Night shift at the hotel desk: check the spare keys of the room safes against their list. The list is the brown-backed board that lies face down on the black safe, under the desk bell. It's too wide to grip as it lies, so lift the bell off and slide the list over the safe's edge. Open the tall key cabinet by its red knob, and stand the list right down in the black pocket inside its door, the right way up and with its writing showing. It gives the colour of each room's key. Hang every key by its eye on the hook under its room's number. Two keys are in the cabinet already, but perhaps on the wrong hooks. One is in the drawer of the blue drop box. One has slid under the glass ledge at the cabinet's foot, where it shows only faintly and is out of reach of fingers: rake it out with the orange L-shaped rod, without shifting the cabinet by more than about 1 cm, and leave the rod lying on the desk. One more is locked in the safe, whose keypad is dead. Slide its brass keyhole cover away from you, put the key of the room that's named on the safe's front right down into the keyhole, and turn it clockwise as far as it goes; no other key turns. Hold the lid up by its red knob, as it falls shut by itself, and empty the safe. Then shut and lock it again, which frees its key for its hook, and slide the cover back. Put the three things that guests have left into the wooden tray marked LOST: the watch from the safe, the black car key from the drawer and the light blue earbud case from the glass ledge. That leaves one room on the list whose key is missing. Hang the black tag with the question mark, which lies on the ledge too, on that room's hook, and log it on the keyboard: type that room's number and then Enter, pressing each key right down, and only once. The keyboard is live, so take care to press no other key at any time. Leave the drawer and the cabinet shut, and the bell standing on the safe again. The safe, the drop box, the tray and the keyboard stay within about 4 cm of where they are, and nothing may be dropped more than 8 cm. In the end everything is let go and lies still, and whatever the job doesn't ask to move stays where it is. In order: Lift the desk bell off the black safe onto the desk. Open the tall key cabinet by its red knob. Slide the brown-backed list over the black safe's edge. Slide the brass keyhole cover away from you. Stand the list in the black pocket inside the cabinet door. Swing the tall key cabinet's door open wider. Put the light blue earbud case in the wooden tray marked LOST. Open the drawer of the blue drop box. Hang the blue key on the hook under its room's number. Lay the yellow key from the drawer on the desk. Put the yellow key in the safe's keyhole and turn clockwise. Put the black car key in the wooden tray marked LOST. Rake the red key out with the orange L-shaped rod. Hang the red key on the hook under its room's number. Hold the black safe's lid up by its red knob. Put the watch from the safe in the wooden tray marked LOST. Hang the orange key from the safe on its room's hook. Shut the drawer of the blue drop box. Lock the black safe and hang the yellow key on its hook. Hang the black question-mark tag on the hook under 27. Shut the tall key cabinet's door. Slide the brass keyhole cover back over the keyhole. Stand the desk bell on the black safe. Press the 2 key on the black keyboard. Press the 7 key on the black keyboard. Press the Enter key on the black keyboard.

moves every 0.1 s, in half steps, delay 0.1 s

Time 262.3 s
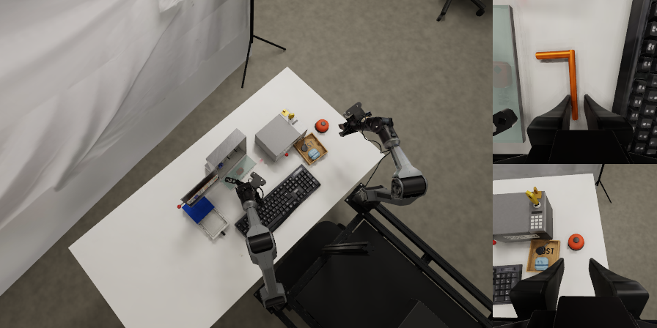C573 R602811389467585541579501561039 L499858319512598515575501434021

L477502490497496503492
L477502490497496503492
L478502491497498503489
L484502491497498503490
L487502494499500501493
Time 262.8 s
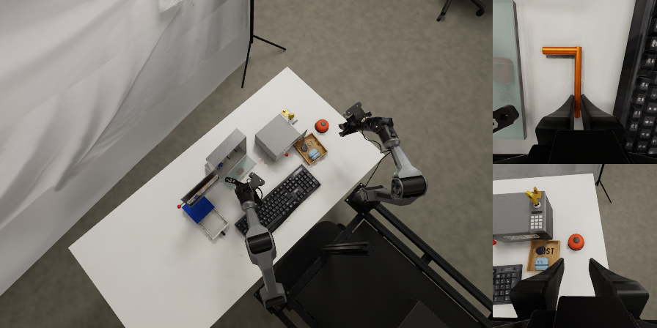C573 R602811389467585541579501561039 L497858318512598515576501435009

L491502495499500501493
L491502495499500501495
L493502496499500501495
L493502496
L493502496
L493502496
L493502496
L493502496
L493502496
L493502496
L493502496
L493502496
L493502496
L493502496
L493502496
L493502496
L496496499499496501491
L499492501499490501491
L508492510499476501491
L518492519500466500491
L527492527501456499491
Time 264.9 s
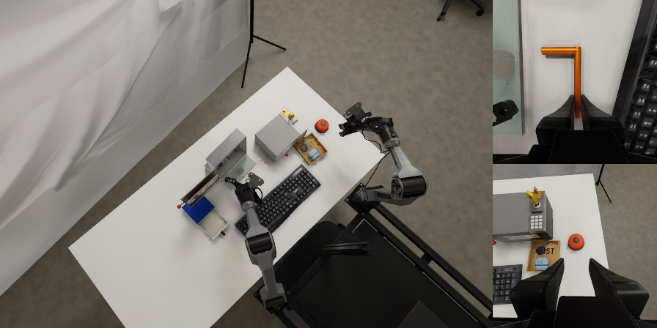C573 R602811389467585541579501561039 L497858318511598514581500441009

L536492535503452500492
L542492543506450500492
L543492547507450498492
L541492550508452500491
L542490555508450500491
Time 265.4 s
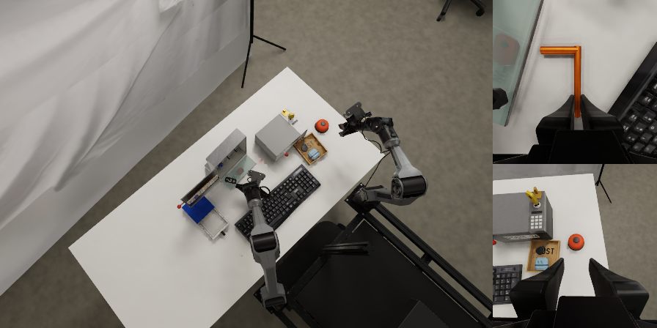C573 R602811389467585541579501561039 L502858320505599514596499471009

L541490559511450499491
L540492560510450498492
L526490567510454498492
L515490570510456498491
L506490573510458498491
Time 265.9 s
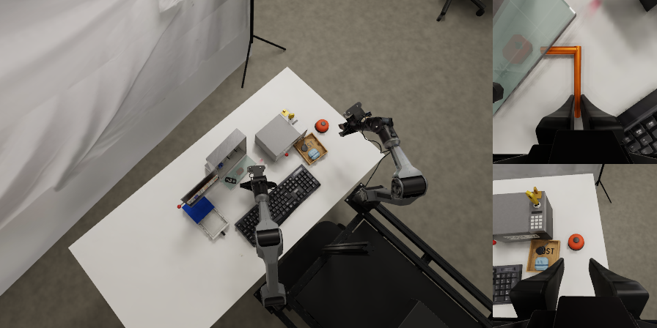C573 R602811389467585541579501561039 L505858328498599515600501505009

L502490572508460500491
L499490567508460500491
L499490561508460500491
L500490551508456500491
L501492544508454500491
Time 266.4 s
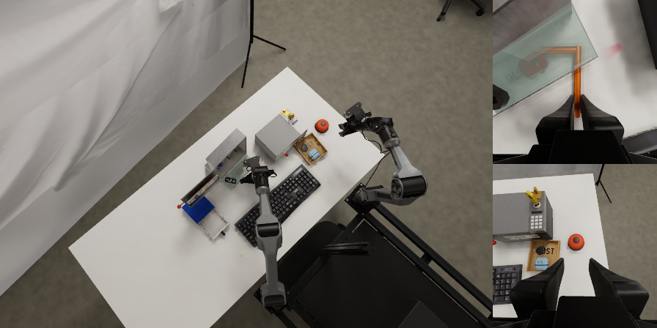C573 R602811389467585541579501561039 L503858337493599514594502534009

L499492534508452500491
L499492528508452500491
L491492519508458500491
L485492513508462500491
L484492512508470500491
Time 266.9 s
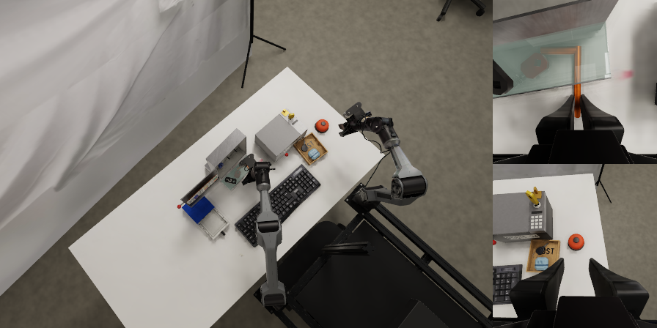C573 R602811389467585541579501561039 L502858340488599511578502563009

L484492512507476501491
L486492512507486501491
L488492513507492501491
L488492513506498503491
L488492513506498503491
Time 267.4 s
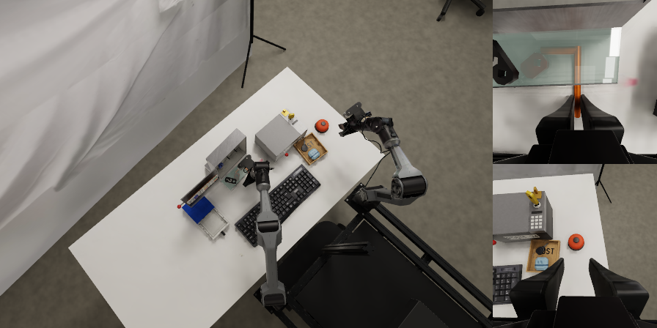C573 R602811389467585541579501561039 L501858339487599510570501572009

L497492506506498503491
L506492500507496504491
L517494491506494503491
L529494486504494501491
L537496483
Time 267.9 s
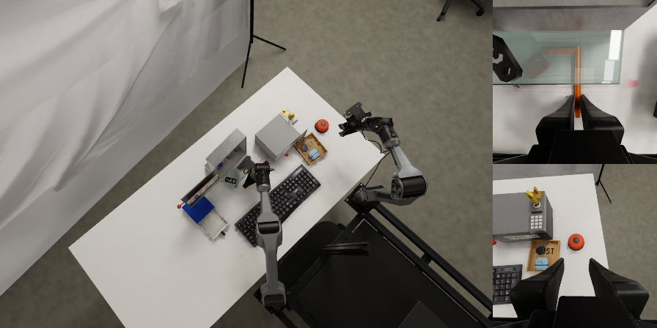C573 R602811389467585541579501561039 L500858338486598512567501574009

L547496478501496499491
L553496478
L557496479503496497491
L560496479503496497491
L561496480503496497491
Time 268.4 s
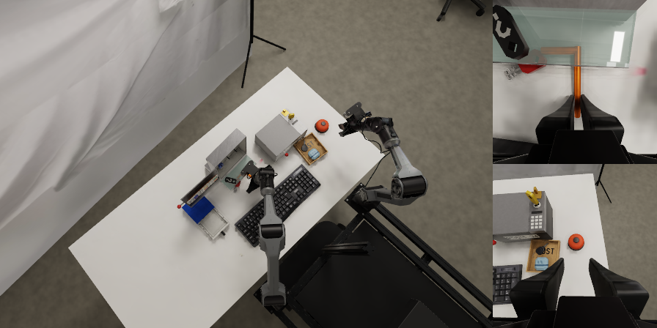C573 R602811389467585541579501561039 L504858333484598511563502577009

L561496480503496497491
L561494480504496496491
L559494483504496496491
L553494486504496496491
L546494494
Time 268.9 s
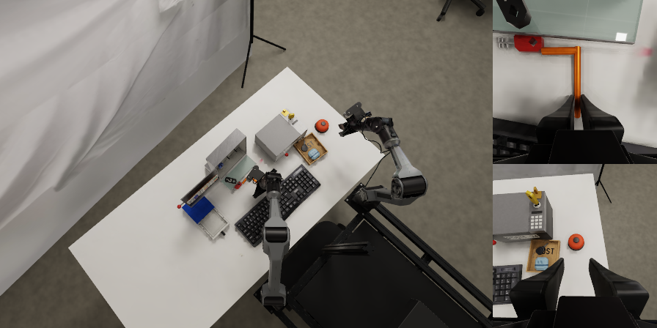C573 R602811389467585541579501561039 L510858327482598510560502580009

L540494498
L536494503
L533494503
L533494517501504496491
L534492528501504496491
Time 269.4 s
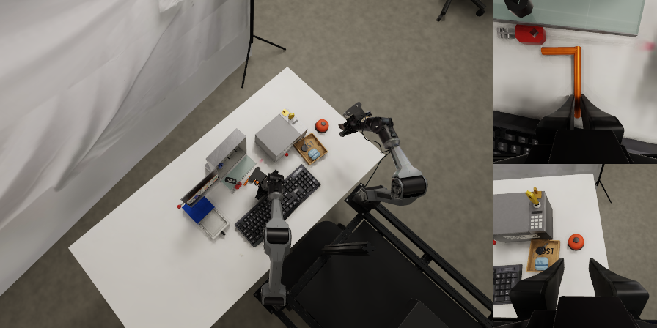C573 R602811389467585541579501561039 L512858326482598510558502581009

L542492540504508496491
L546494547507510495491
L549494547508510494491
L547494540505508494491
L541494529505508494491
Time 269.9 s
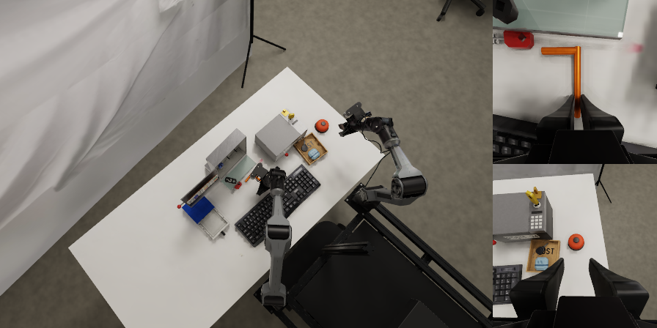C573 R602811389467585541579501561039 L514858331481598509560504580009

L541496526505508494491
L541496526505508494491
L544496529507508493491
L545496530507508493491
L544496526505508494491
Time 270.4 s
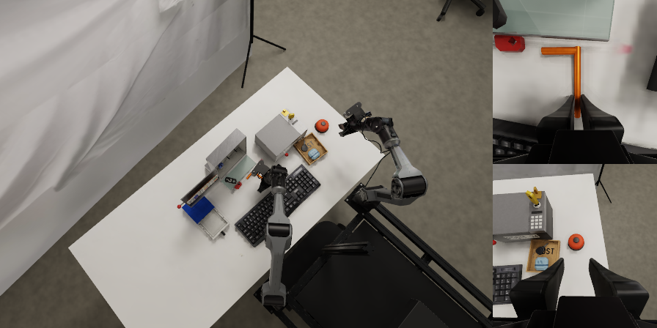C573 R602811389467585541579501561039 L515858334481598509561505579009

L539496522505506494491
L538496518505506494491
L539496517505506494491
L539496517505506494491
L538496515505506494491
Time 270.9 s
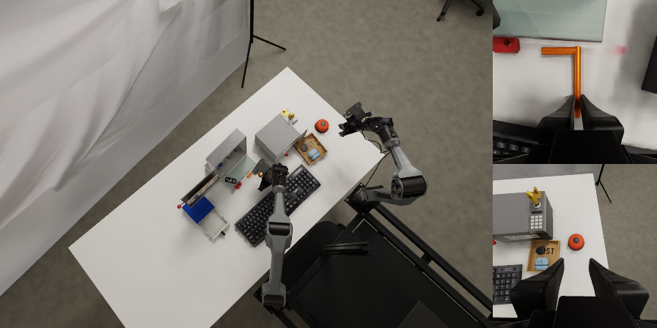C573 R602811389467585541579501561039 L516858335481598509561505579009

L536498514505506494491
L536498514507506493491
L536496514507506493491
L533498514505506494491
L527498511504504496491
L516498506
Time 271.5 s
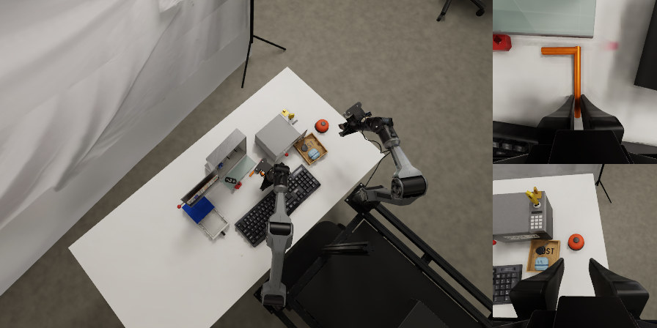C573 R602811389467585541579501561039 L519858336483598511563502577009

L503498503
hold
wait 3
L493494496500504500491
L490488493500508500491
L476490481500522500491
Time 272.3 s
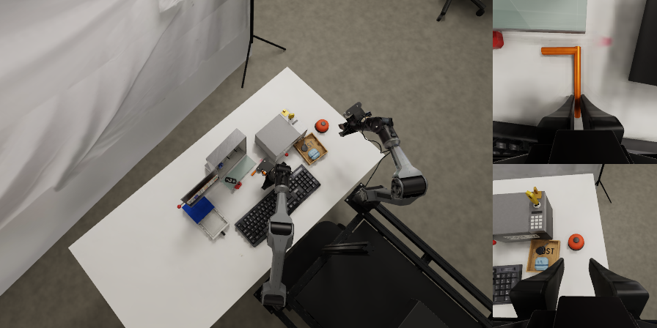C573 R602811389467585541579501561039 L521858337484598512565501576009

L465492471500534500491
L451494461499542501491
L440494456497544503491
L433494455499546504491
L431494454497546506491
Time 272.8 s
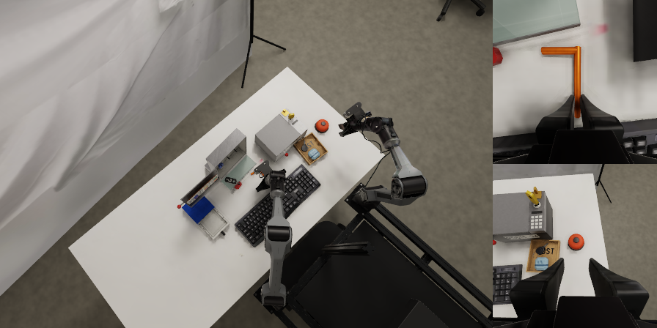C573 R602811389467585541579501561039 L518858332491598516583499555009

L431496454497548506491
L433496452497548506491
L431496451497548506491
L432496449497548506491
L434496454496544504491
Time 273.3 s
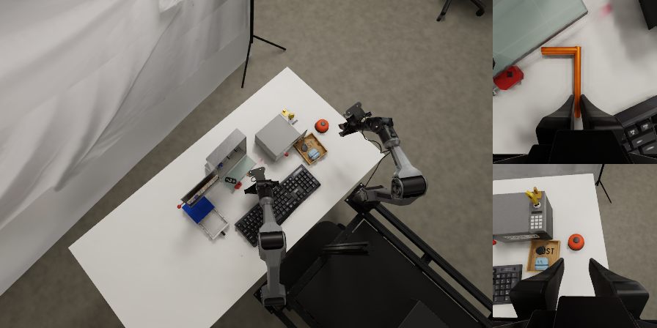C573 R602811389467585541579501561039 L508858325497598519597499523009

L436498461496540504491
L446496486497512503491
L455496511497488503491
L460494529497468503492
L462494539497460503491
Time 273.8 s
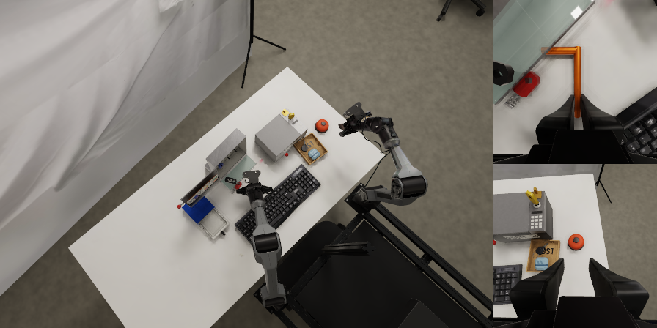C573 R602811389467585541579501561039 L501858323500598520600498510009

L462494539497456503491
L500500500500500500491
L500500500500500500491
L502502480497512503491
L501500482
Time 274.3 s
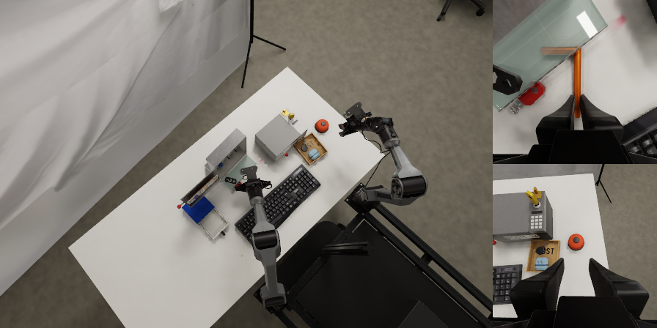C573 R602811389467585541579501561039 L500858327499598522598497517009

L499502480
L499502480
L499502480
L499502480
L499502480
L499502483
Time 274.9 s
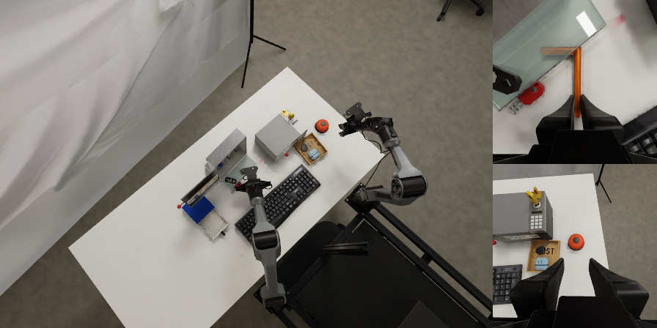C573 R602811389467585541579501561039 L500858327499598522599497517009

L498500487
L497500492
L497500494
L497500494
L498500496
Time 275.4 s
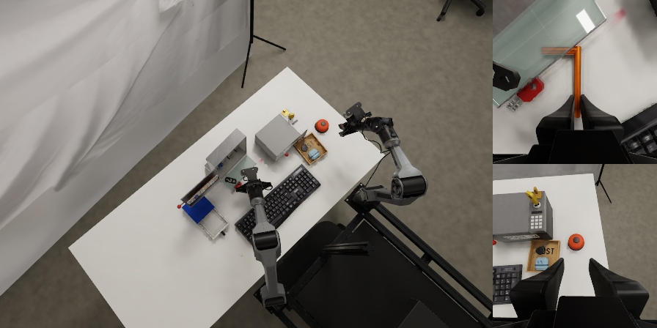C573 R602811389467585541579501561039 L500858326499598521599497517009

hold
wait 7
L499496501
L499494501
L499494501
L497492503
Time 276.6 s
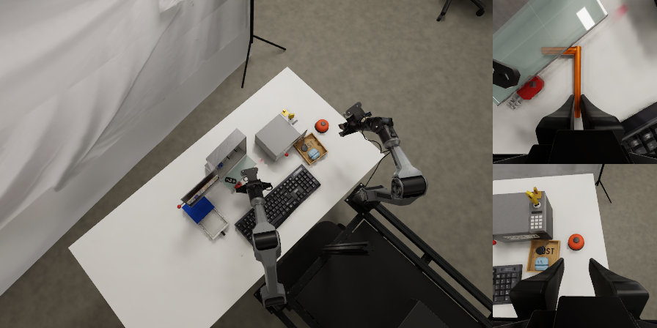C573 R602811389467585541579501561039 L500858325499598519599498517009

L500492506503494500491
L503492506503486500491
L506492508501478501491
L508492510501472501491
L510490512501470501492
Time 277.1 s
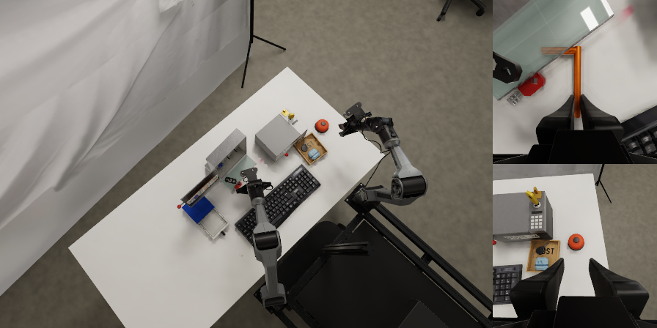C573 R602811389467585541579501561039 L500858324497598518597499524009

L511490515503470500492
L511490518504474501492
L508490518504476501492
L504490517506486500492
L501490517506492500492
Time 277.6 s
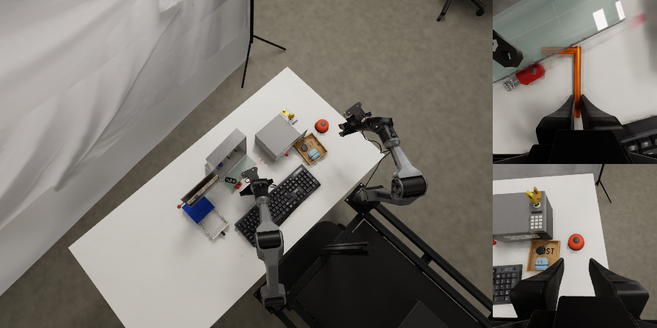C573 R602811389467585541579501561039 L502858324492598516591501541009

L498492517506496500492
L498490517
L498490517
L498490517
L498492514
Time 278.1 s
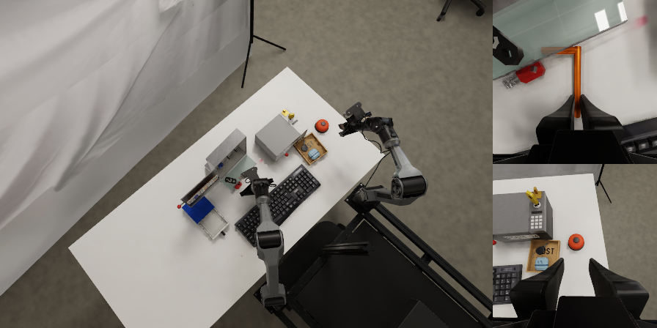C573 R602811389467585541579501561039 L503858324492598515590501543009

L499492513
L498492511
L498492509
L499494507
L500494506
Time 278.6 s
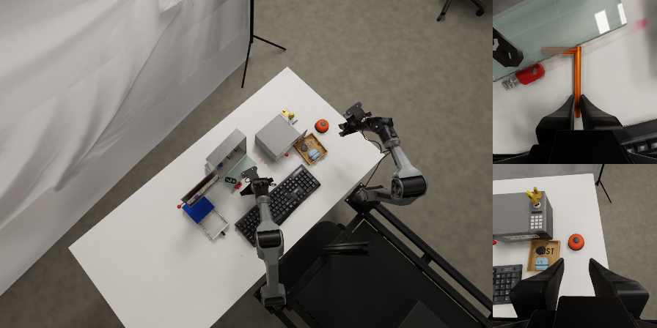C573 R602811389467585541579501561039 L502858325492598516590501544009

L500494503
L500494503
L500496503
L500496503
L500496503
L500496503
L500496503
L500496503
L500496503
L500496503
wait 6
L496500502500496500491
L493500505500490500491
L489502506501482499491
L483504506501474499491
L476504500500466500491
L470504492500462500491
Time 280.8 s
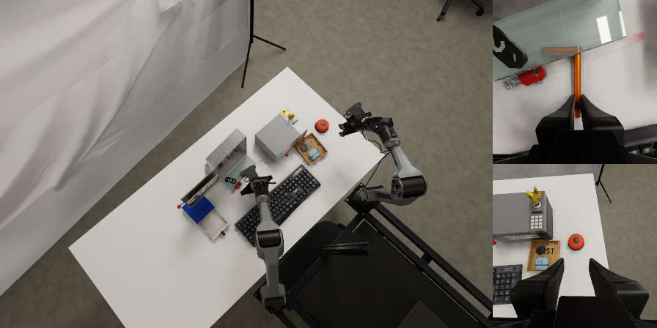C573 R602811389467585541579501561039 L502858327491598517586499552009

L467504486497462500491
L468504485497464500491
L475504486497472500491
L484506488497480500491
L488506489496488502491
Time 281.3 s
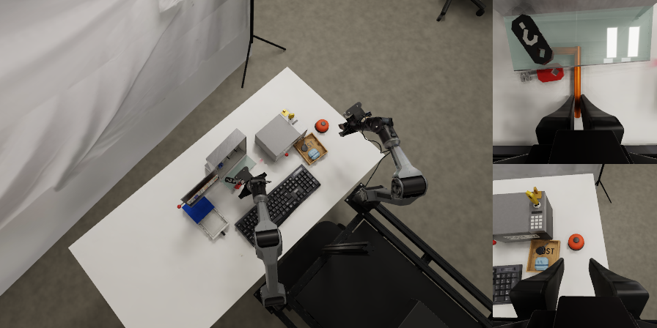C573 R602811389467585541579501561039 L497857326487598516572498570009

L492504490496494502491
L492504490494496500491
L492504490
L501506484
L513506480497496500491
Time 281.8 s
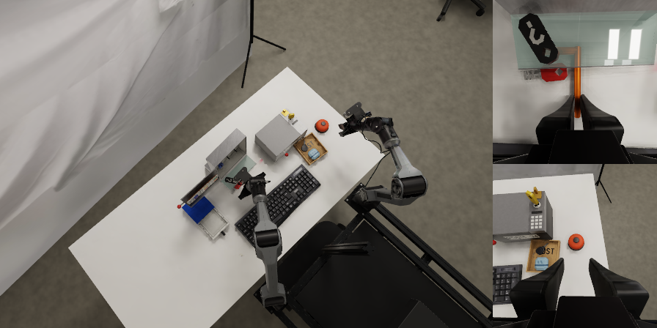C573 R602811389467585541579501561039 L496857326487598515569498572009

L523506475
L529506475499496499491
L534504477
L536504478500498500491
L536504478
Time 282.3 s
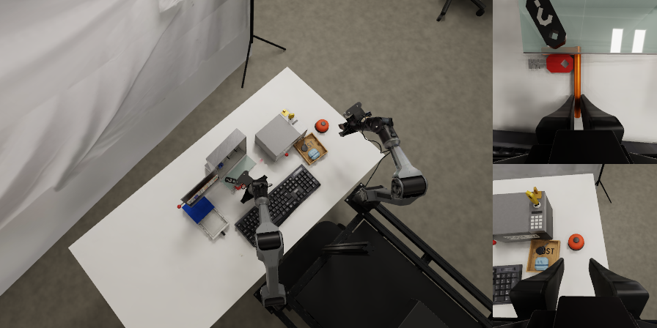C573 R602811389467585541579501561039 L499857321486598513566499575009

L536504478500498500491
L533506479
L529506480500498500491
L521506486
L517504491
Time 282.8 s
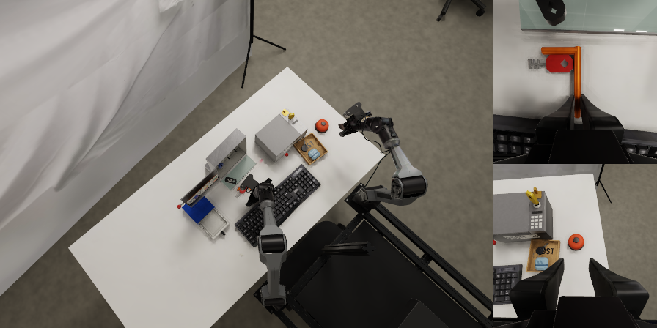C573 R602811389467585541579501561039 L504857317486598513565500576009

L511504494
L511504494
L510504507
L511504518
L521504530
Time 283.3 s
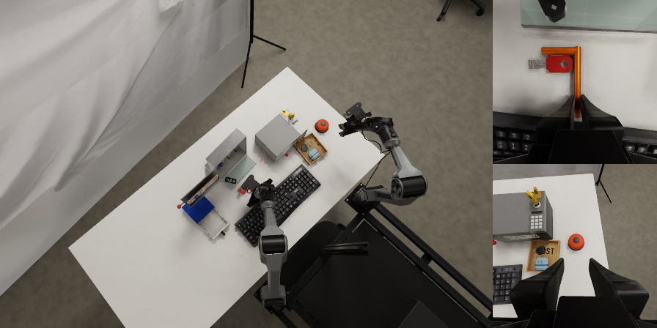C573 R602811389467585541579501561039 L505857318485598514564499577009

L530508533497504500491
L529510521496504499491
L528510514496504499491
L525510512496504499491
L526510510496504499491
